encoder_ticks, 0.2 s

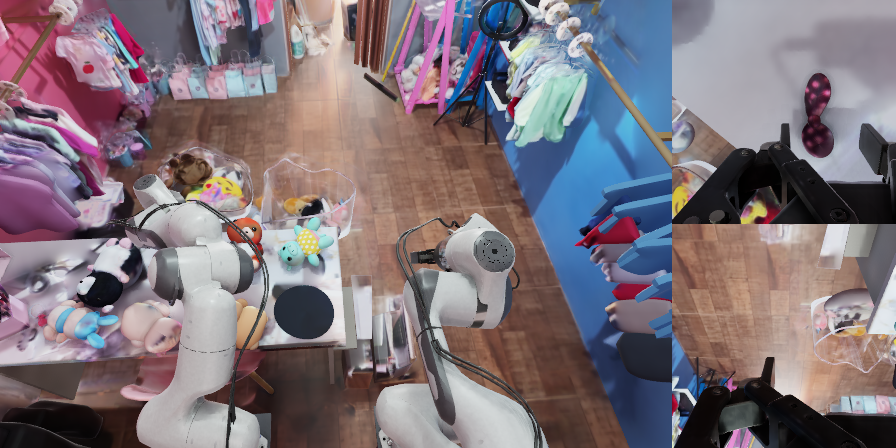R joints -4 -64 -8 -160 -4 126 -10, 345 -311 412, 48 0 -88, -1 100 0, 88. L joints -14 49 41 -92 -40 126 -3, 647 470 66, -1 -2 -100, -68 73 -1, 57. Camera -136 -31 1270, 57 -3 -82, -6 -100 0
2005,1323,1962,228,2006,3477,1938,88,1885,2610,2515,1001,1595,3477,2011,57

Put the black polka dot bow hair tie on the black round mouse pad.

2005,1323,1962,228,2006,3477,1938,88,1899,2659,2496,1014,1569,3521,1988,56
